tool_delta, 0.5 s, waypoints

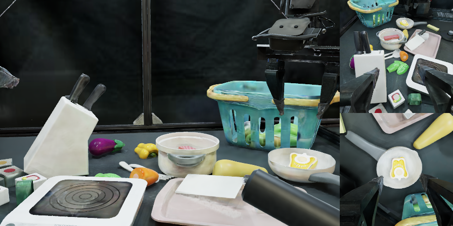R 215 123 594, -4 100 -5, -82 -1 57, 54. L -242 68 551, 92 28 28, 31 -8 -95, 58. Camera 247, 0 21 98, 100 0 0

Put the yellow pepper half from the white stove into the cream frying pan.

done
